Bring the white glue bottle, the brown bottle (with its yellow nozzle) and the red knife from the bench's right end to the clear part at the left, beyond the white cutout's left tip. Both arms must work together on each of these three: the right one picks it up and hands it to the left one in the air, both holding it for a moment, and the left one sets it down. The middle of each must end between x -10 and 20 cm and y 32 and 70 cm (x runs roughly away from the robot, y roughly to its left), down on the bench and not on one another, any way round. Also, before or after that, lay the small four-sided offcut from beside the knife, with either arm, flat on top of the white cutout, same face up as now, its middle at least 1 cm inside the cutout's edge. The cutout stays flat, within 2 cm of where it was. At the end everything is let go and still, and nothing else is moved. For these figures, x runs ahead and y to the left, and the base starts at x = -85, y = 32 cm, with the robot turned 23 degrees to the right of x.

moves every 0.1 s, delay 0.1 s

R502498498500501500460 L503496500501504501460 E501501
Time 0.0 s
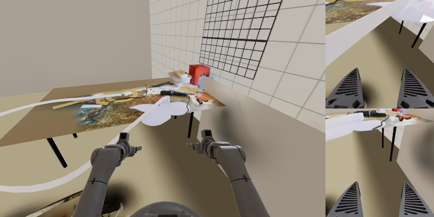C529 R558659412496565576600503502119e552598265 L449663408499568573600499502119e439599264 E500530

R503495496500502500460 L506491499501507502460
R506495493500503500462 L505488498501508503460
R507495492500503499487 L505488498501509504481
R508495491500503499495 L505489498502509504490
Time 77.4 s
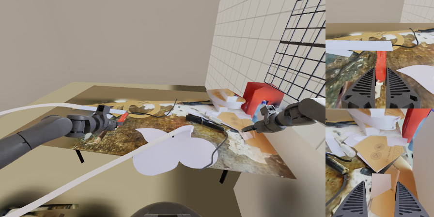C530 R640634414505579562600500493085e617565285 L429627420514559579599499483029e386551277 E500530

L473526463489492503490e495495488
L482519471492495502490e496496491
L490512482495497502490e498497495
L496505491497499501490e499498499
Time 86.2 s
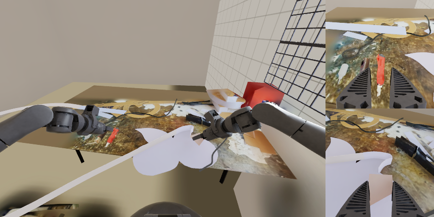C530 R551634398474578557590499543065e614571283 L418624404503571570600500495057e382549269 E500530

R485506485498497500490e500502498
R496506493
R498504496
R498503497
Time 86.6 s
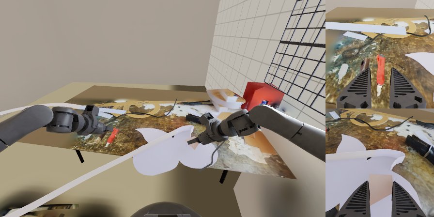C530 R545635393472579555588499547065e613572282 L418624404503571570600500495057e382549269 E500530

R498503497
R498503497
R499502498
hold
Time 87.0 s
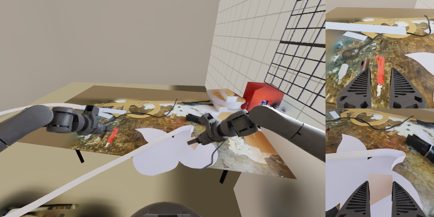C530 R545635393472579554588500547065e613572282 L418624404503571570600500495057e382549269 E500530

R500504499
R500507500
R501511501
R500514501
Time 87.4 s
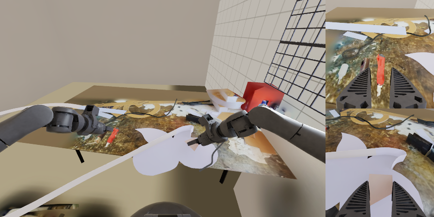C530 R545637393472579554588499547065e613572282 L418624404503571570600500495057e382549269 E500530

R500513500
R500513500
R501514500
R500511500
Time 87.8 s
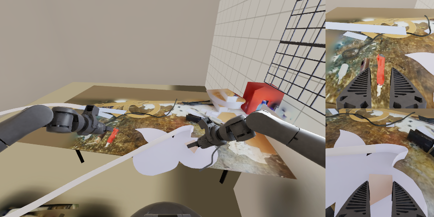C530 R545642393472579554588499547065e613573281 L418624404503571570600500495057e382549269 E500530

R500508500
R500504501501500501526
R500502501501500501526
R501502500500500500524
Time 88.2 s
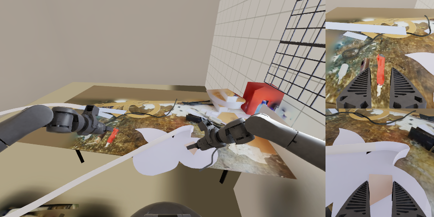C530 R545644393471579554588500547075e613574280 L418624404503571570600500495057e382549269 E500530

R501501500500500500505
hold
hold
hold
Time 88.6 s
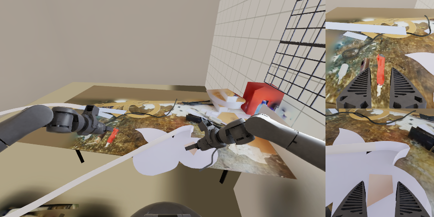C530 R545644393471579554588500547089e613574280 L418624404503571570600500495057e382549269 E500530

R501495500
R501491499
R501486499
R502484498
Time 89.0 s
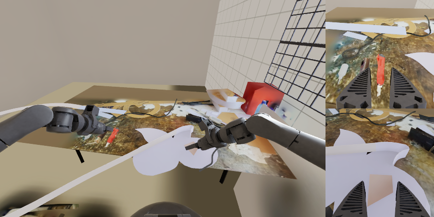C530 R545643392471579554588500547089e614573280 L418624404503571570600500495057e382549269 E500530

R503483499
R503483500
R502482500
R502482500
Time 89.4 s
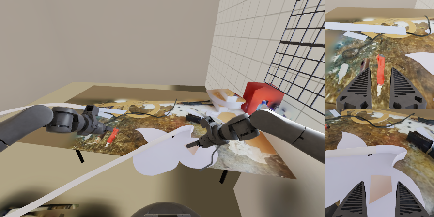C530 R546637391471579554588500547089e615572280 L418624404503571570600500495057e382549269 E500530

R503482500
R503482500
R502486500
R502486500
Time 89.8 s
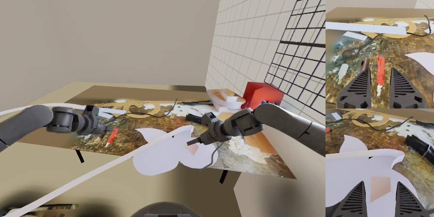C530 R546632390471579554588500547089e616570281 L418624404503571570600500495057e382549269 E500530

R502484500
R502482500e507487504
R502482499e508485504
R503482502
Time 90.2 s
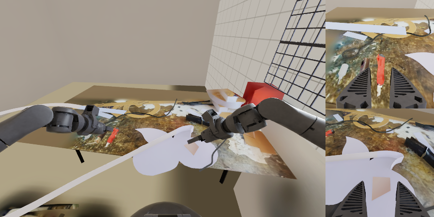C530 R546627389471579554588501547089e617567282 L418624404503571570600500495057e382549269 E500530

R502484502
R501490501
R501493502
R501496501
